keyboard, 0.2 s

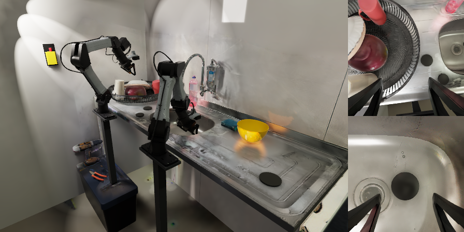R 100 601 1183, 36 89 29, 64 -1 -77, 83. L -290 300 1490, 43 86 28, 55 0 -83, 72. Camera 664, 0 39 92, 100 0 0

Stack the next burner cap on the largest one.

R> d4 f13 w7 i1 x5
